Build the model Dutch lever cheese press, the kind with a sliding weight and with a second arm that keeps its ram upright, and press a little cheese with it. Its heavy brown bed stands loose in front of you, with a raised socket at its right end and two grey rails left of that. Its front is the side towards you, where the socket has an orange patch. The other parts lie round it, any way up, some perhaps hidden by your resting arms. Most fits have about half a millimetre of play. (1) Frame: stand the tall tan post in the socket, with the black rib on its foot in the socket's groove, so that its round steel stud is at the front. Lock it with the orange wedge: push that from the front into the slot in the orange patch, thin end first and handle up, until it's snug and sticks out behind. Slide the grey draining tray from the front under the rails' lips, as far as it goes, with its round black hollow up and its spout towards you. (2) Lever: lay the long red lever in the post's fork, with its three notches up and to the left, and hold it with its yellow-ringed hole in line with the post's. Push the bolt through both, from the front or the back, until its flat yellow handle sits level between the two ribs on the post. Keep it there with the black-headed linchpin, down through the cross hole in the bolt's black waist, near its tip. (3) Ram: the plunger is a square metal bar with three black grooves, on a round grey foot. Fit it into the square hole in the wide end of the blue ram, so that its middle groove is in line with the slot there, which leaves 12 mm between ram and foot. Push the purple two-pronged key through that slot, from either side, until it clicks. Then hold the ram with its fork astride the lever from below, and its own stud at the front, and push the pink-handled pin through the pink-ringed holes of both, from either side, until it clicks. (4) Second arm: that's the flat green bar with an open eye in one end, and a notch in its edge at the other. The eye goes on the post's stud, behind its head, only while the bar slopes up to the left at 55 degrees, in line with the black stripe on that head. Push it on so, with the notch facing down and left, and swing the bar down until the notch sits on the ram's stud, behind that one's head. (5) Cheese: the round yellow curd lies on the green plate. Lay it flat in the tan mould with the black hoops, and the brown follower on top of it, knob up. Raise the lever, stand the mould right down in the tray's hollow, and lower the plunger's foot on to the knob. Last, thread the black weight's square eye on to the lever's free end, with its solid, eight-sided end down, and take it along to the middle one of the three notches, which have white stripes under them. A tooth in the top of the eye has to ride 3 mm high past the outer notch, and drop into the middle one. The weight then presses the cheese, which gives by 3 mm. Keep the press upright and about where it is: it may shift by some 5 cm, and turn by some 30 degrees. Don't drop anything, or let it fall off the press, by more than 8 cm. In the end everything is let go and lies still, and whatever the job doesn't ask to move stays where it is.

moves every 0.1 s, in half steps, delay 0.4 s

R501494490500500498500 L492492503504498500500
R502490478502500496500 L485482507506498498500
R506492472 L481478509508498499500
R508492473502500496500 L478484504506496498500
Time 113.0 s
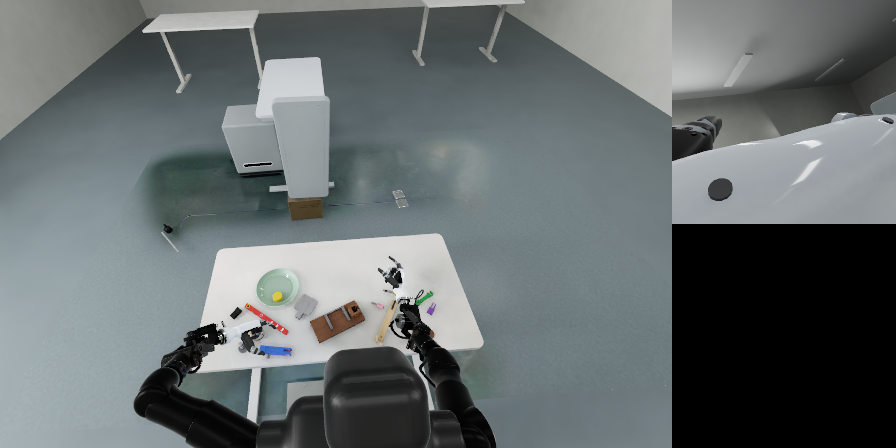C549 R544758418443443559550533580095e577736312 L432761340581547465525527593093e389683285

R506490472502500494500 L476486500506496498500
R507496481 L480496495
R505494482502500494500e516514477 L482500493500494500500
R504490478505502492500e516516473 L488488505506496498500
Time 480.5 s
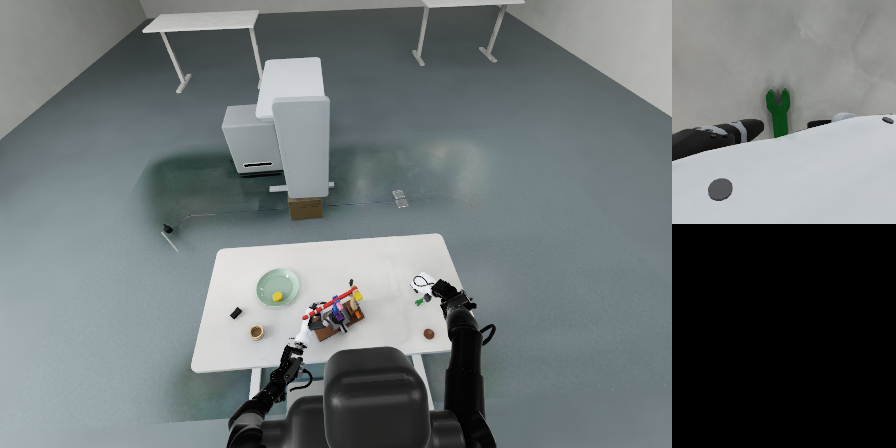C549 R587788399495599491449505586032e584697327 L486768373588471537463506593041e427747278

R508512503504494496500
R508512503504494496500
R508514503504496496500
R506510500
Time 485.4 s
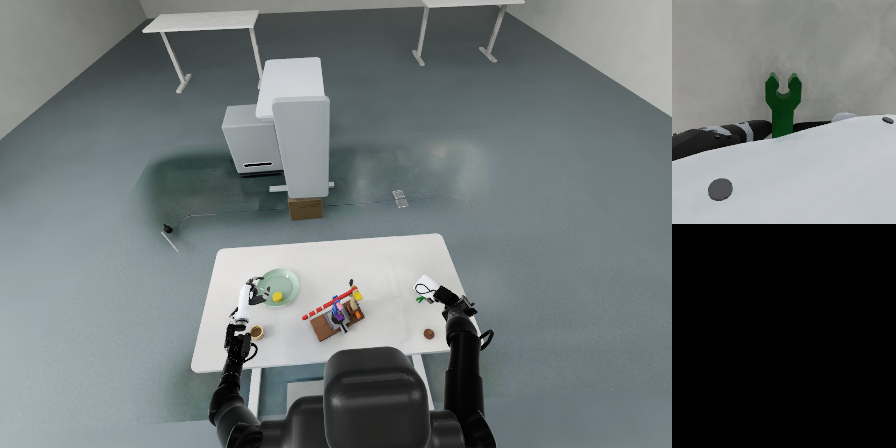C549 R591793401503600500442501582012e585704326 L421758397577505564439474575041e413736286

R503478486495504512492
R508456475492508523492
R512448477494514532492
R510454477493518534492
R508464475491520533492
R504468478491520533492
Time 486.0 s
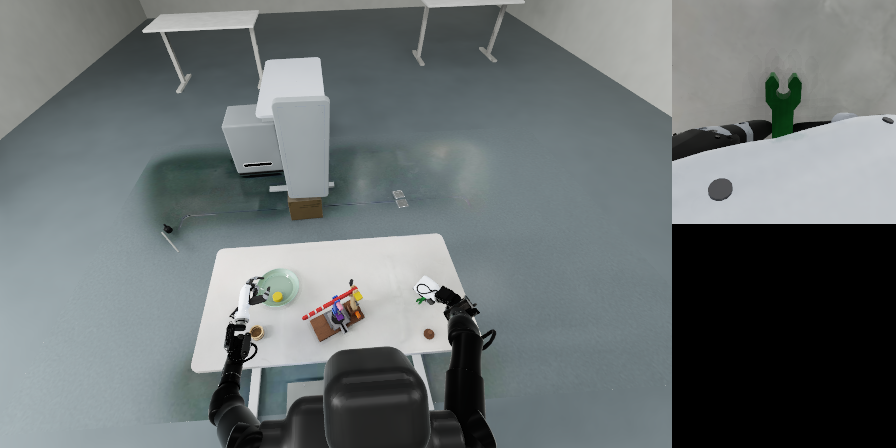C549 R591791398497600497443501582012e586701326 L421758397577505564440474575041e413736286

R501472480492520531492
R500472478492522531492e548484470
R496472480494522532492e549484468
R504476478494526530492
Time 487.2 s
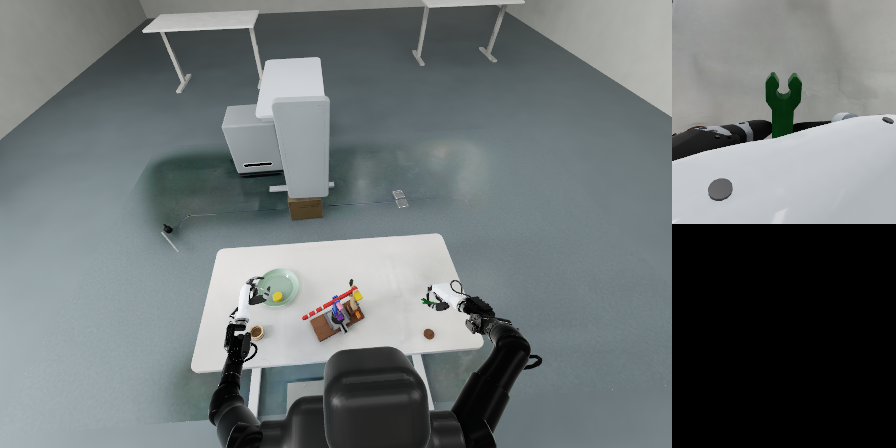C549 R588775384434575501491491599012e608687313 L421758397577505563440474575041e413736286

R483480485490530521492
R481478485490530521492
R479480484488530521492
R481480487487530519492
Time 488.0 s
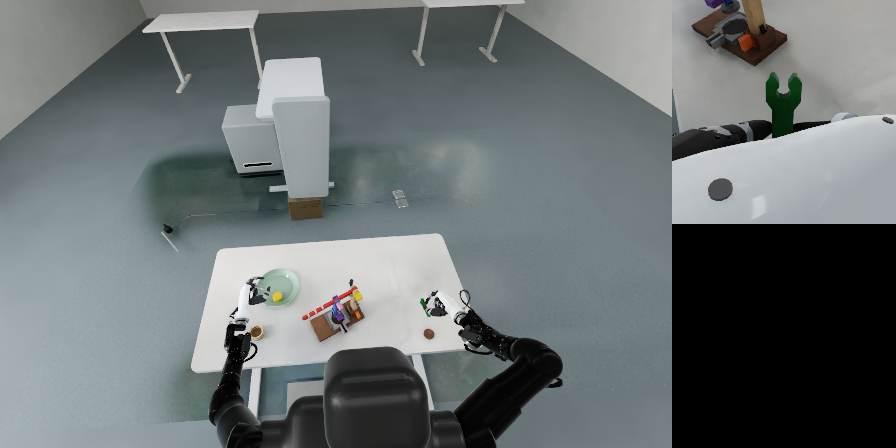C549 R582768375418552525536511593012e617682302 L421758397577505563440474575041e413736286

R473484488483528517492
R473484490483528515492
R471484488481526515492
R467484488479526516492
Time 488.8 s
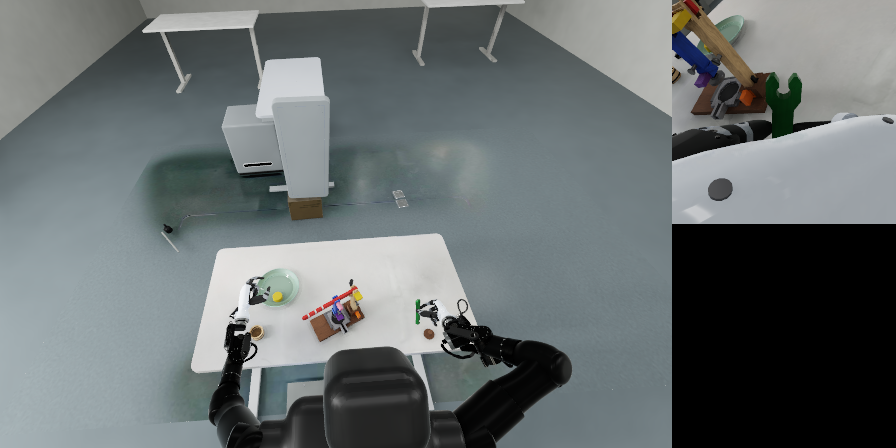C549 R572763369425544549566544561012e617677300 L421758397577505563440474575041e413736286

R466488493477522516492
R466492493475520516492e470474522
R468492498475520518492e468470522
R464482503479518518492
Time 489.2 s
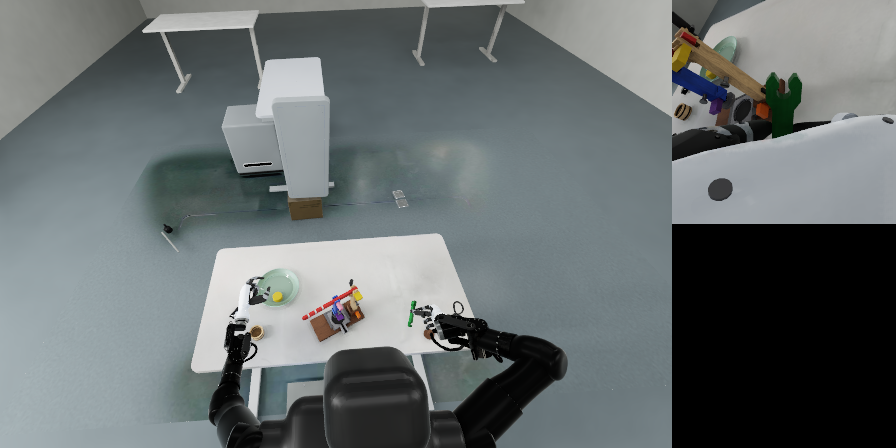C549 R566760366429545555569561539012e614675302 L421758397577505563440474575041e413736286

R464486499478516520492
R466494497476516520492
R466496497476516522492e473482518
R466498497476516524492e471480518
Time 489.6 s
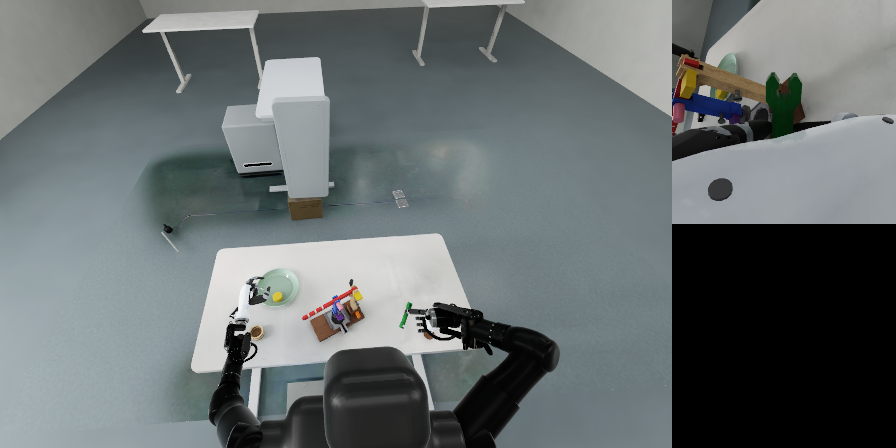C549 R559758364433547557564575514012e610671306 L421758397577505563440474575041e413736286

R464490505480514523492
R464494501478514524492
R466500499478516528492
R468502500480516529492e483500515
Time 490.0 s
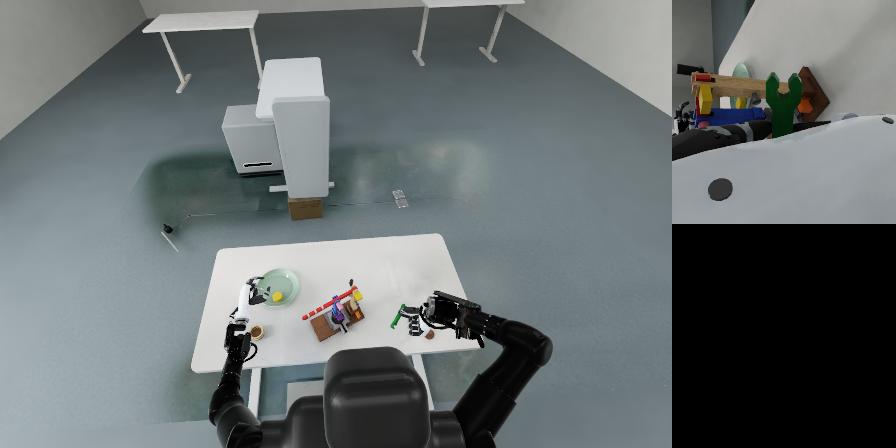C549 R552757363432546557551586491012e607670309 L421758397577505563440474575041e413736286

R468504498480516529492e481498517
R462498503484514527492
R464502503484516529492
R466508501484516531492
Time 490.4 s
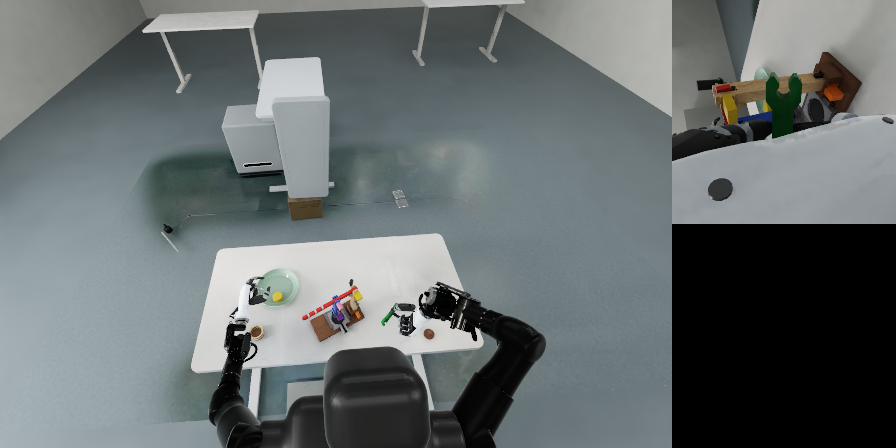C549 R545755363430542558531591472012e604671311 L421758397577505563440474575041e413736286

R466508501486516531492
R466510501488518531492
R466512501488518533492
R466514501488518533492
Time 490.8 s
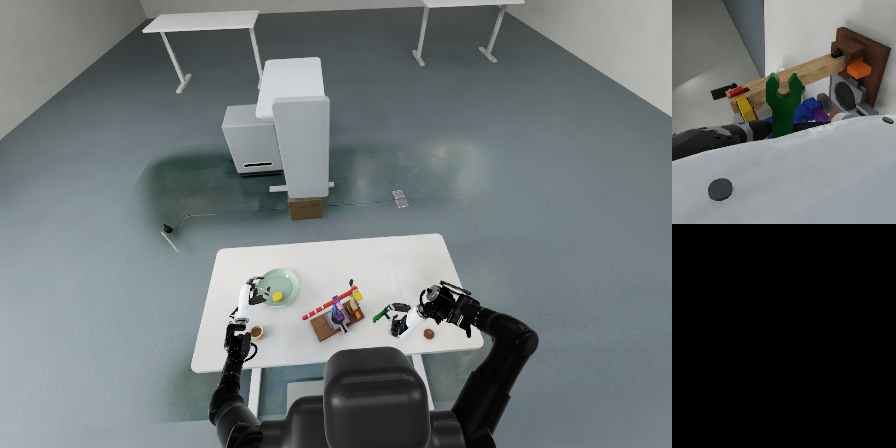C549 R537754364429534562508591459012e603673314 L421758397577505563440474575041e413736286

R464516503490520531492
R462516505492520531492
R462516503494518530492
R468518504494518524492
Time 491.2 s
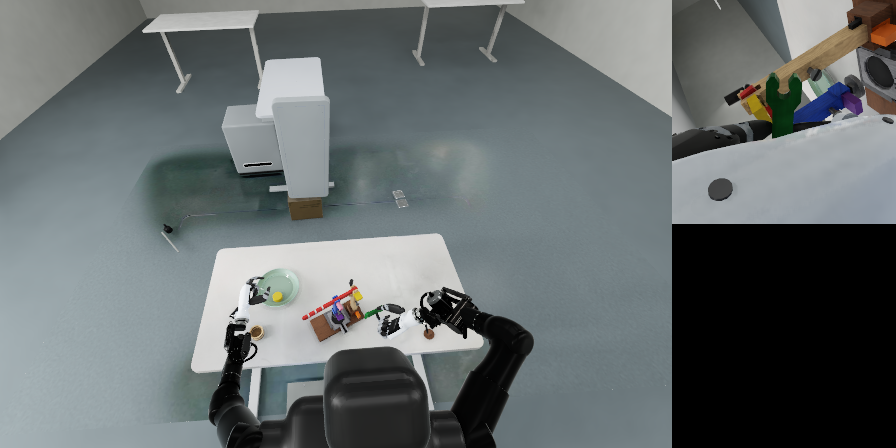C549 R529754365430522568480585452012e604681315 L421758397577505563440474575041e413736286

R474516502495514518492
R478512502497510514492
R480510504499508512492
R484510505499506510492
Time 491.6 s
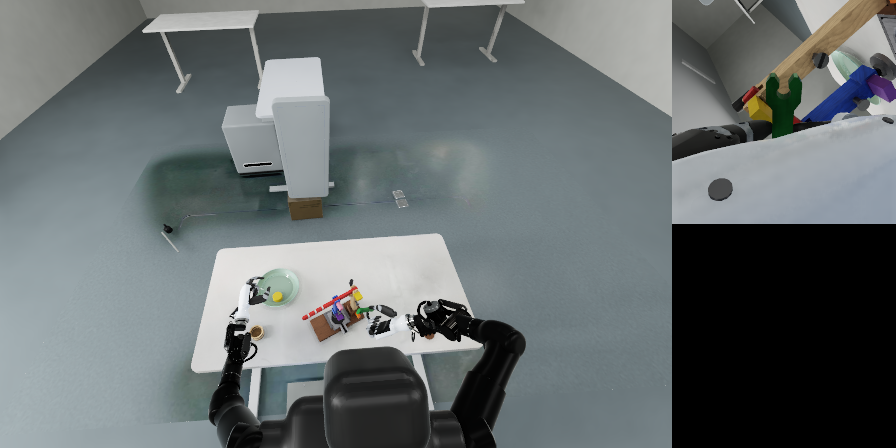C549 R522755367436511576458577453012e604688317 L421758397577505563440474575041e413736286

R486508503497506510492
R488506503499506508492e500528498
R488506503499506508492e502530496
R490512503497506508492
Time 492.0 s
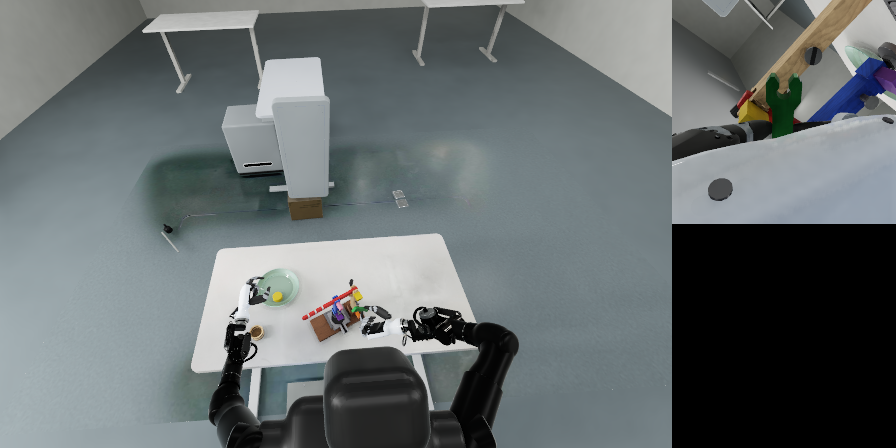C549 R518757368442505581445571456012e603695318 L421758397577505563440474575041e413736286

R492510501498504504492
R496504500
hold
hold
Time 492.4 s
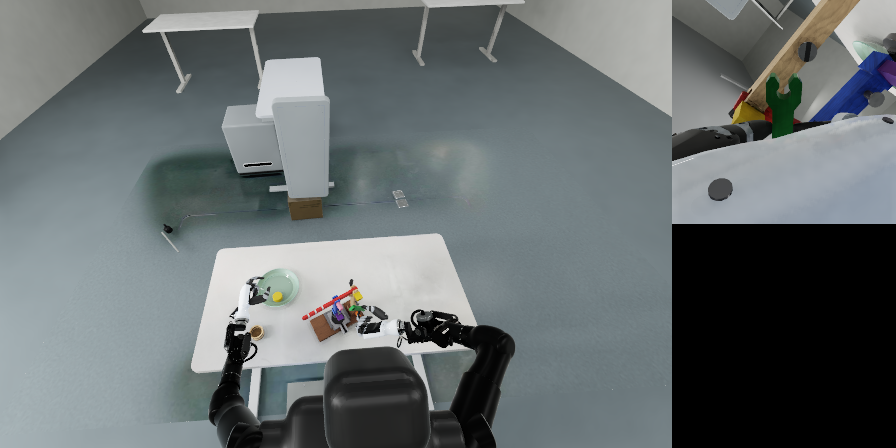C549 R515757369445502584439567458012e603699318 L421758397577505563440474575041e413736286

hold
R489502507500504506492
R483506513501508508492
R481510511500506506492
R483510507500504506492
R487506507500504506492
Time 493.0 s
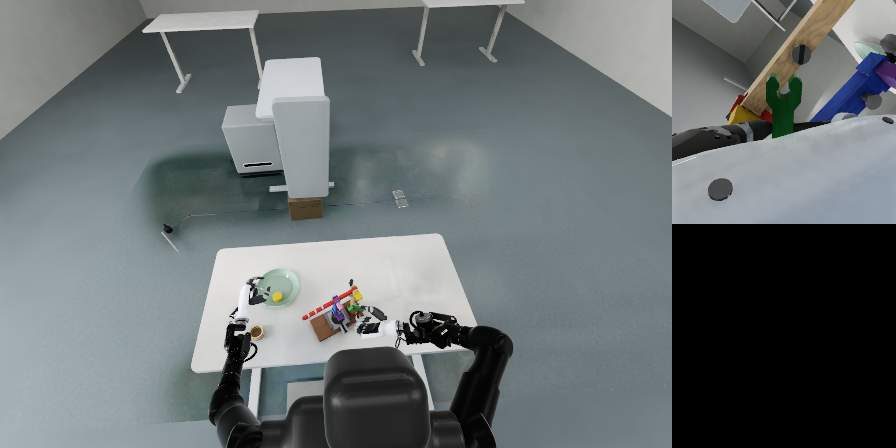C549 R514758370447502585437566459012e602701318 L421758397577505563440474575042e413736286

R488506505500504504492
R487504507500504504492
R487506507500504506492e494524496
R492504503e498522494
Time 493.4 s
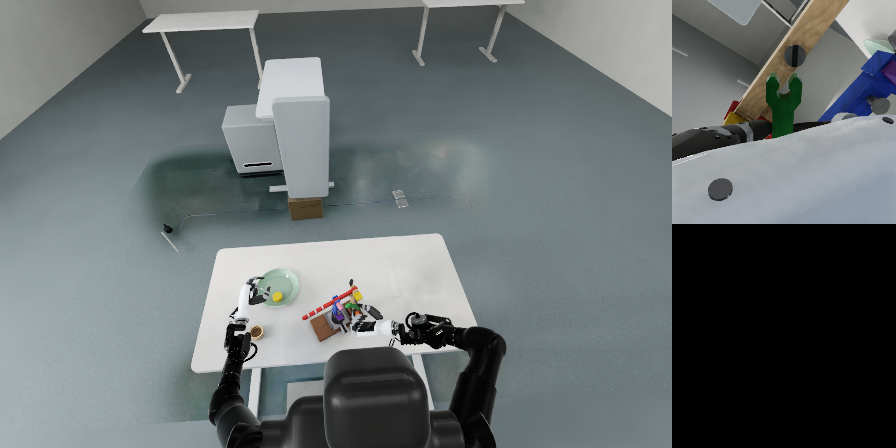C549 R511759372450499587433563462012e600704319 L421758397577505563440474575042e413736286

R500510498
R500504500
hold
hold
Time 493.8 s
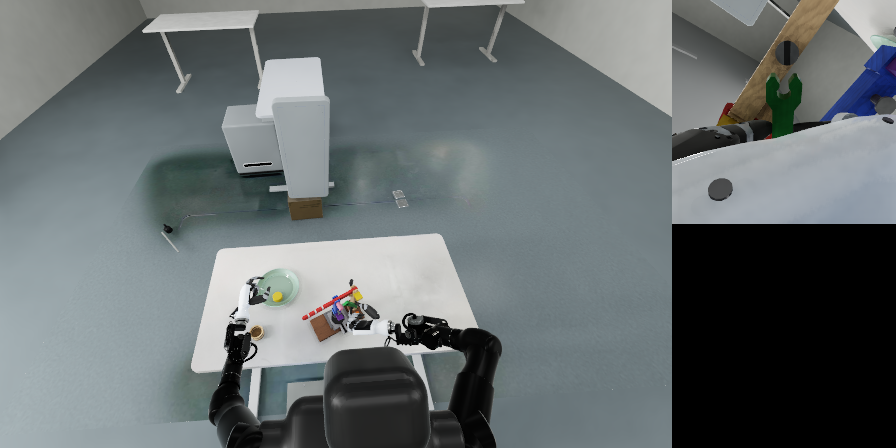C549 R509759374453497588429560464012e598708319 L421758397577505563440474575042e413736286

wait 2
R500502502502498498492
R498502504504498496492
R495500510
R493498514
R493498512
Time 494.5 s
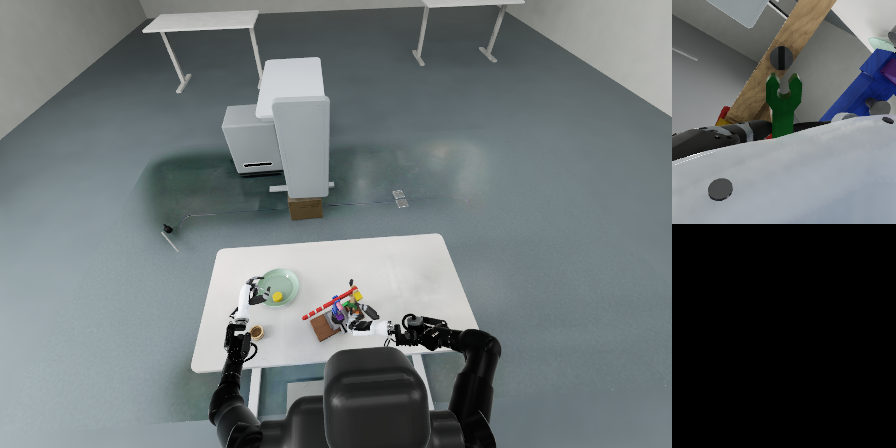C549 R509760374453497588429560464012e598709319 L421758397577505563440474575042e413736286

R491498511
R491498513
R493498514
R495498508
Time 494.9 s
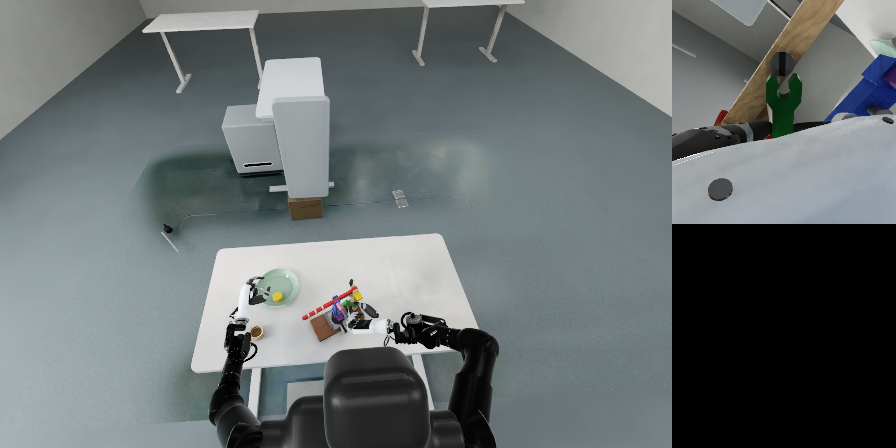C549 R508760375452497588430562464012e597709320 L421758397577505563440474575042e413736286

R498498504
Re504508494
Re504508494
R504504498
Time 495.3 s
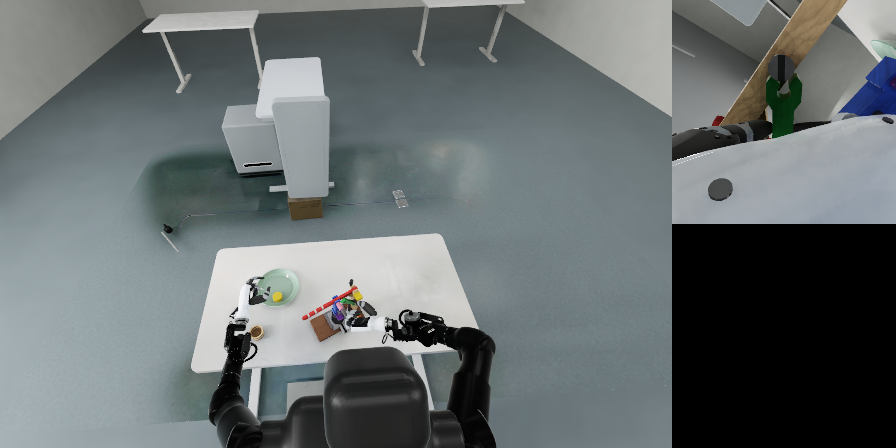C549 R507760378452497588430562464012e595710320 L421758397577505563440474575042e413736286

hold
hold
hold
hold
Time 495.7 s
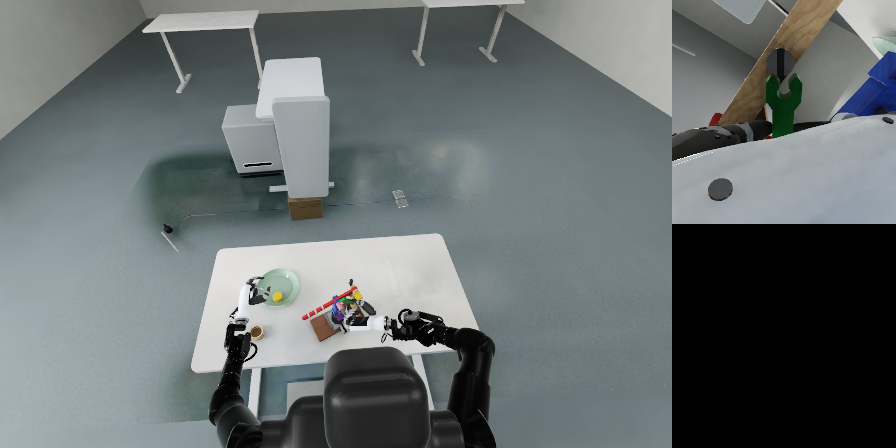C549 R506760378452497588430562464012e595711320 L421758397577505563440474575042e413736286

hold
hold
R502504502
R502504504498498498492
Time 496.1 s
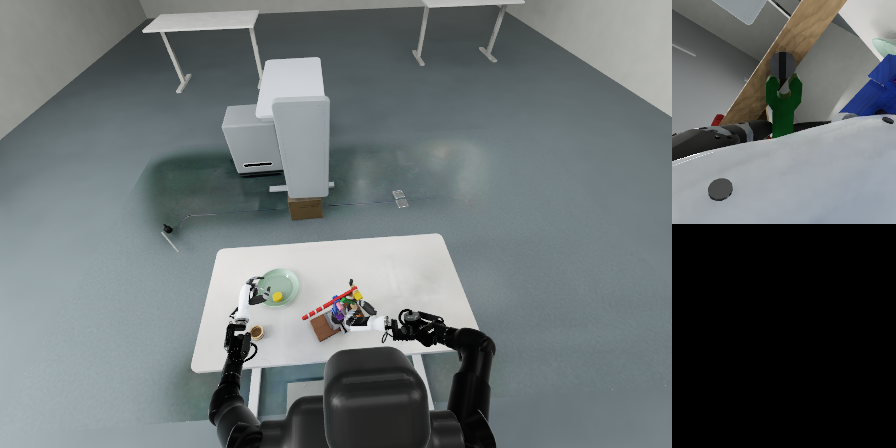C549 R506760378452496588430562464012e595711320 L421758397577505563440474575042e413736286

R502506502
R502502502
R502506502
R502506502
R502508500
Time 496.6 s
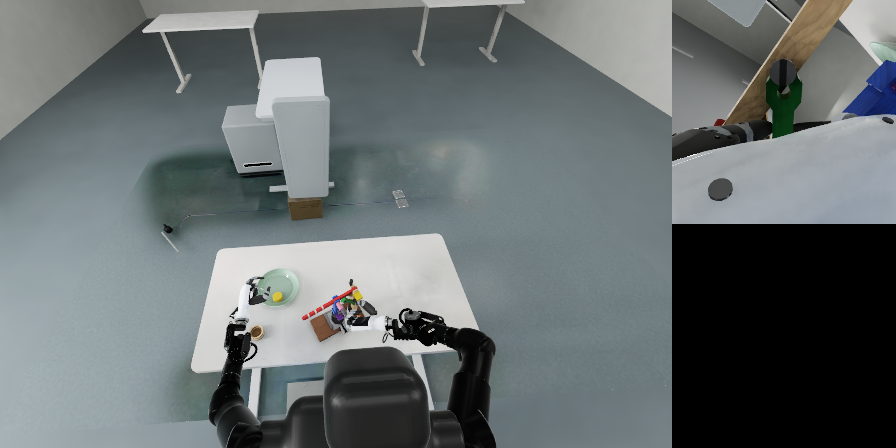C549 R507761378452498588431562463012e595711320 L421758397577505563440474575042e413736286

R502506502e502514494
R504508502e503516492
R506512500
R506510502
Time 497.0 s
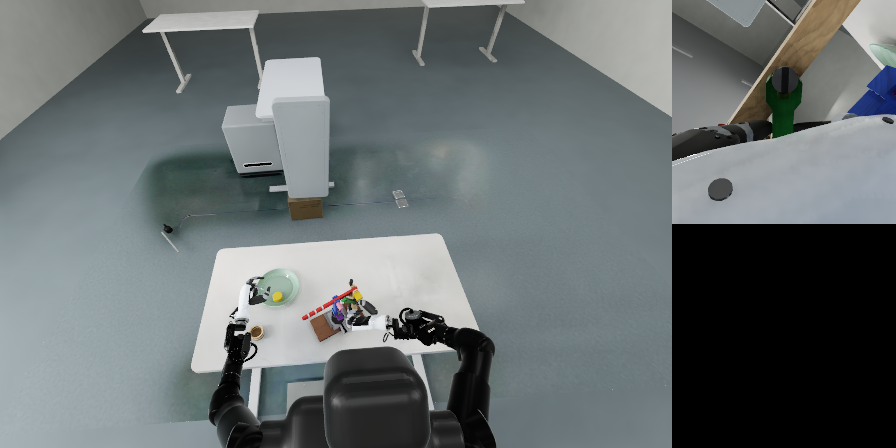C549 R508761379451498587431562463012e595711320 L421758397577505563440474575042e413736286

R502508502
R500506500
hold
hold
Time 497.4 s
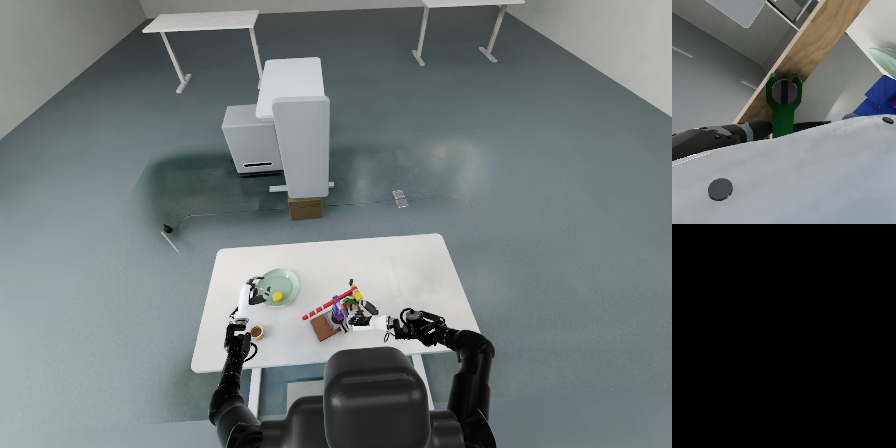C549 R509763379451498587431562463012e595713319 L421758397577505563440474575042e413736286

hold
R498504500505500492492
R498504500509500485492
R498504498511500481492
R498504498510500479492
R498504498510500479492
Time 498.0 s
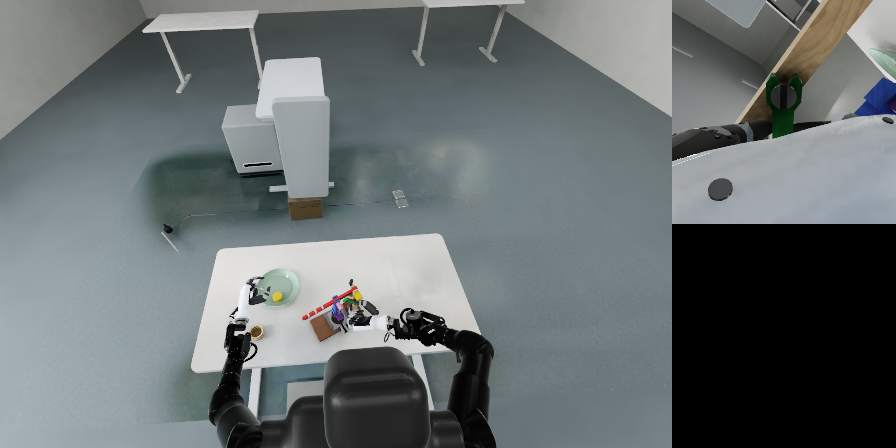C549 R509764380451497587431563464012e595714319 L421758397577505563440474575042e413736286

R498504496509500481492
R498504498509500481492
R498504498509498481492
R498504498509498481492
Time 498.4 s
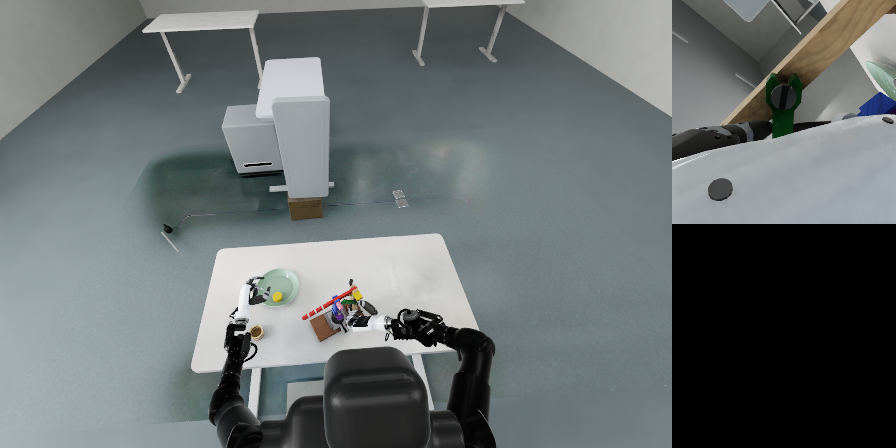C549 R508765379451497587440574469012e595711320 L421758397577505563440474575042e413736286

R498504498509500481492
R496504498509500481492
R496504498511500481492
R496504498511498481492
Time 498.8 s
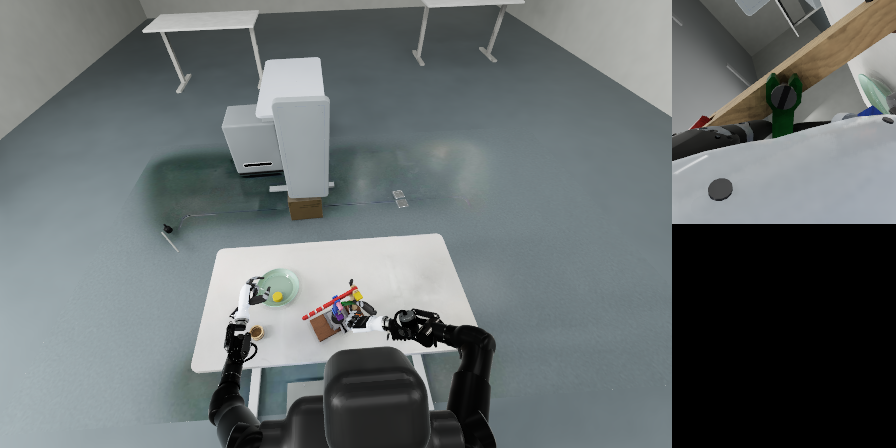C549 R507766379451497587451584475012e594707321 L421758397577505563440474575042e413736286

R496504496509498481492
R496504498509500481492
R496504498509500481492
R496504498509498481492
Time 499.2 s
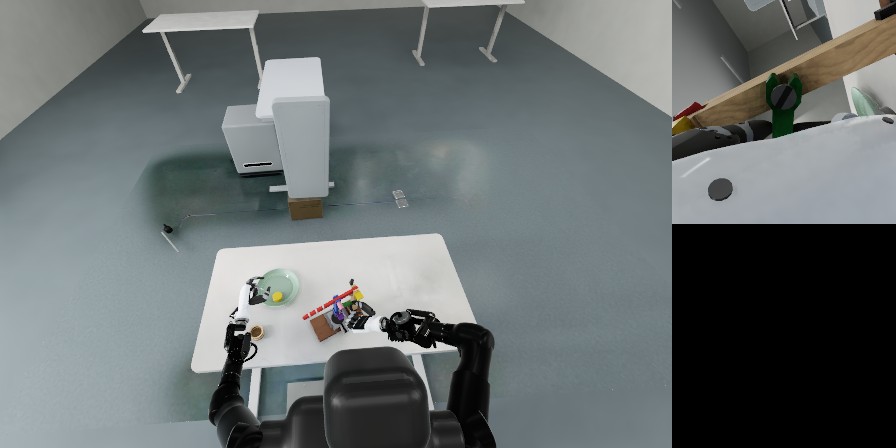C549 R507767379451497587464591482012e593705323 L421758397577505563440474575042e413736286

R496504498509498481492
R496504498509500481492
R496504498509500481492
R496502498507498488492
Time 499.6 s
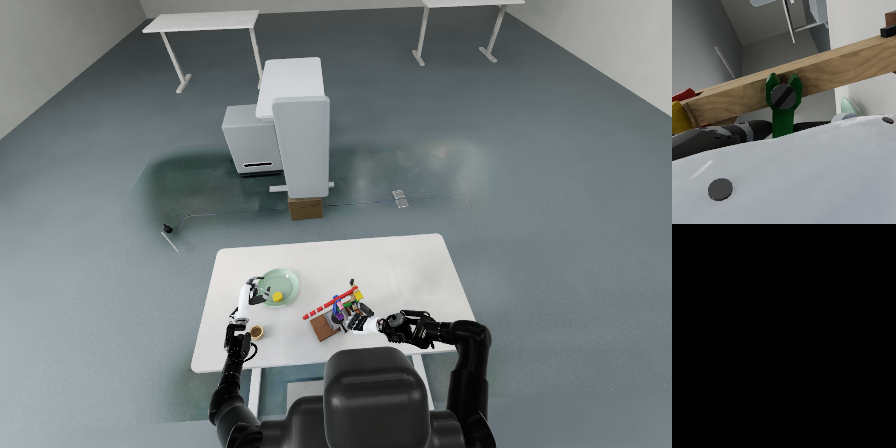C549 R506768378451498587477597489012e590703324 L421758397577505563440474575042e413736286

R496500498
hold
hold
hold
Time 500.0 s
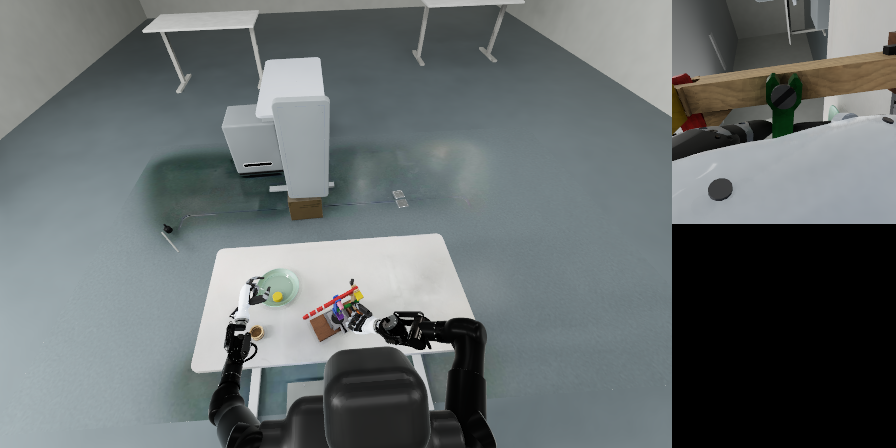C549 R506770378450499587490599496012e588702326 L421758397577505563440474575042e413736286

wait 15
R500500500498506500492
R500502502498510498492
R498502500500506496492
R498502498502500494492
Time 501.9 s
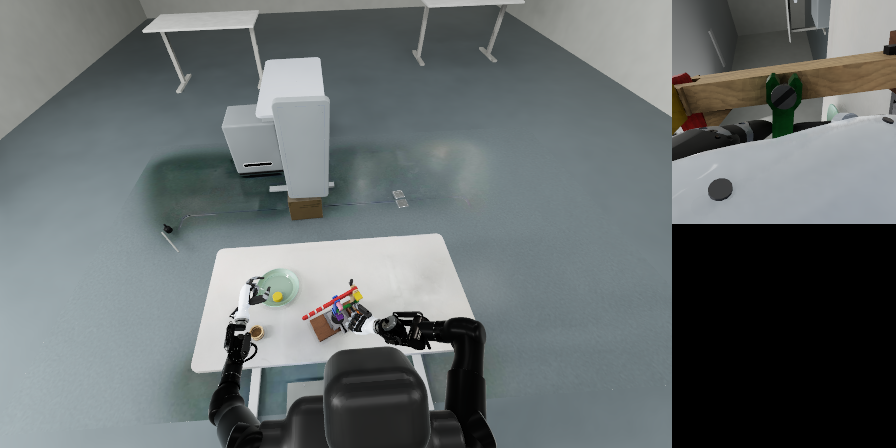C549 R506770378450498586491600497012e587701326 L421758397577505563440474575042e413736286

R500504498505500490492
R500504500507500488492
R498504500505500488492
R498504500505500488492
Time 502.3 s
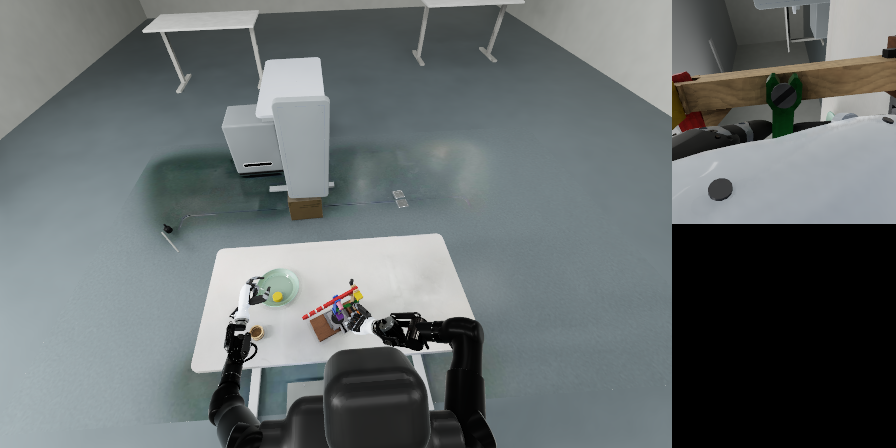C549 R506770378454499589493600497012e586702326 L421758397577505563440474575042e413736286

R498502498507498488492
R498502498507498488492
R498502500505500488492
R498502500505500490492
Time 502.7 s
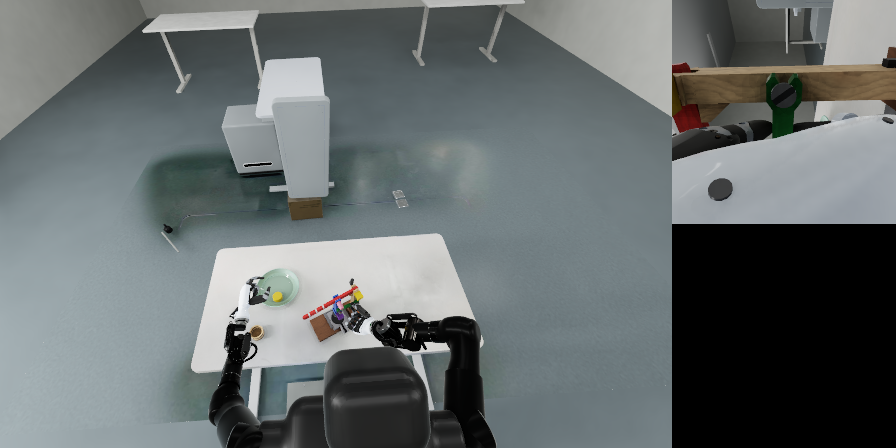C549 R506771378454499589501600501012e584701327 L421758397577505563440474575042e413736286

R498502500505500490492
R500504500505500490492
R498502500504500494492
Re488488505
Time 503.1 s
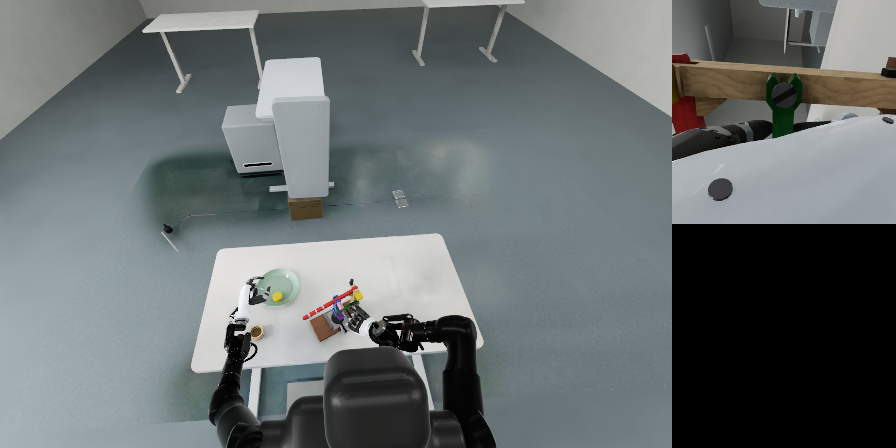C549 R506771378454500589509599505012e581701328 L421758397577505563440474575042e413736286

Re490486503
hold
hold
hold
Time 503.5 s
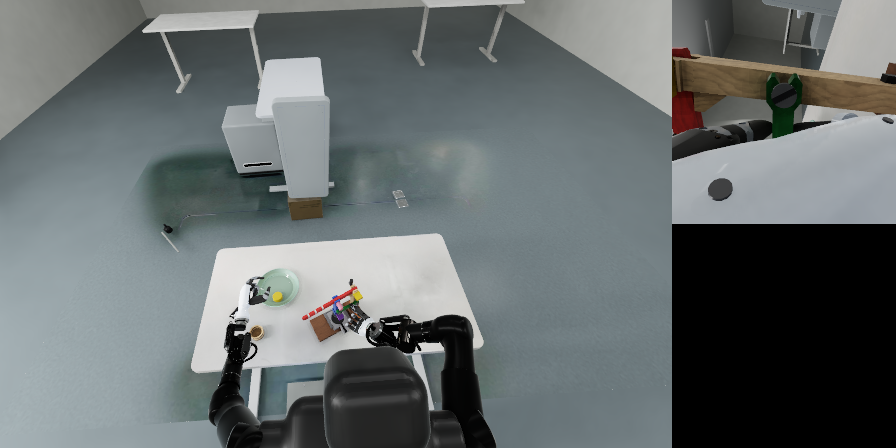C549 R506772378454499589514599508012e579701328 L421758397577505563440474575042e413736286

hold
hold
hold
hold
